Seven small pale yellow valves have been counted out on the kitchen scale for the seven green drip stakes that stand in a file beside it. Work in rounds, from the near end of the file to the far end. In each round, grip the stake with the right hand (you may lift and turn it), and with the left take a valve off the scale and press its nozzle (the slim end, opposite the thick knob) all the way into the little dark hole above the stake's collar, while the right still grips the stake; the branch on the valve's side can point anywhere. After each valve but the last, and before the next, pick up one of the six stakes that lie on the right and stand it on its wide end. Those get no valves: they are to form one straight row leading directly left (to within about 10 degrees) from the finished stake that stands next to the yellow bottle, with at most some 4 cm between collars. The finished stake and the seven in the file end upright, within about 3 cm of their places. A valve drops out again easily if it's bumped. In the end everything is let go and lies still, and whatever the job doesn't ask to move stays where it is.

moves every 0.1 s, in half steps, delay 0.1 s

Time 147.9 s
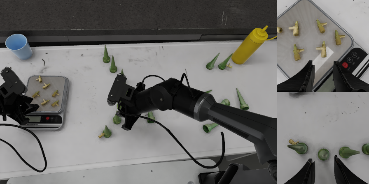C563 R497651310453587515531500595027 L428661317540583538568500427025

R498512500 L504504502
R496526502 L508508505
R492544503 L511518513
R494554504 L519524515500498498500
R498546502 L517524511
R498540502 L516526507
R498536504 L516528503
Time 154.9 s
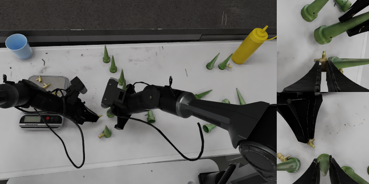C563 R489661314445582516524497597013 L478668309576565491542441431007

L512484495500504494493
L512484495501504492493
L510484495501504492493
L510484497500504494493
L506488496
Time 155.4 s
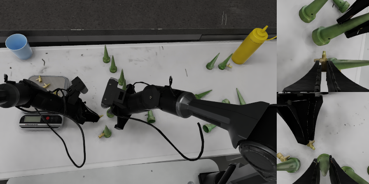C563 R489661314445582516524497597013 L479667309577564490541440431007

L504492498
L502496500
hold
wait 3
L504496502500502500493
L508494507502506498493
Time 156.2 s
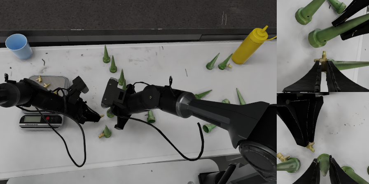C563 R489661314445582516524497597013 L480666309577562489539440431007

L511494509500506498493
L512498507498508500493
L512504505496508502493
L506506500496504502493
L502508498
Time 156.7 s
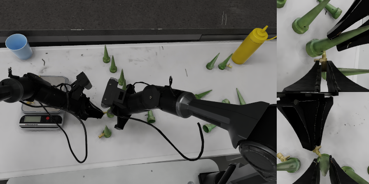C563 R489661314445582516524497597013 L482664311578561487535441427007

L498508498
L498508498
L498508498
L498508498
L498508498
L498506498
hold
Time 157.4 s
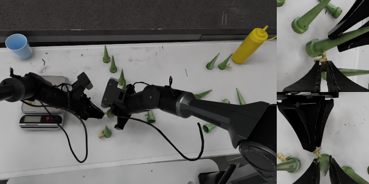C563 R489661314445582516524497597013 L483665311578561486535440428007

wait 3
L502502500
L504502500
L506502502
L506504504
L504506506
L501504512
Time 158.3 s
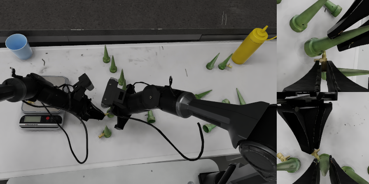C563 R489661314445582516524497597013 L483666310577561484534439429007

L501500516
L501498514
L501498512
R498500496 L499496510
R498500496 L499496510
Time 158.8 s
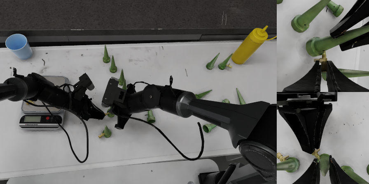C563 R490661314445582517525497597013 L483666311577562484534439429007

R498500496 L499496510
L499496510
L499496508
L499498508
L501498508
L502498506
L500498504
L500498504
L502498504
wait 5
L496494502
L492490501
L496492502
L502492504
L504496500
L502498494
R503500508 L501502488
